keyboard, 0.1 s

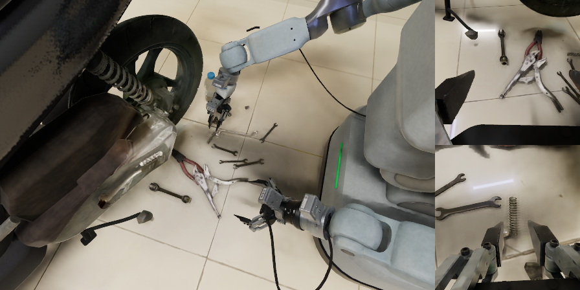R -17 899 540, -24 86 -44, -87 0 49, 30. L 67 713 197, -73 57 38, 43 -4 90, 101. Camera 956, 0 89 46, 100 0 0

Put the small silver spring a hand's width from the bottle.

R> x1
